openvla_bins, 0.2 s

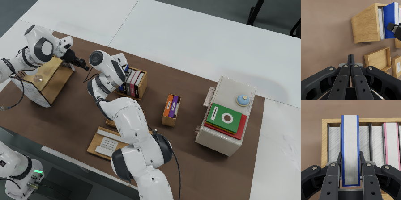R -166 -154 1263, 18 6 98, 93 32 -19, 27. L -363 -180 1246, 54 41 73, 75 15 -64, 1. Camera 1189, 0 -50 -87

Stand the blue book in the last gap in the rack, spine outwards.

127 128 128 128 128 128 1 128 128 128 128 128 128 4
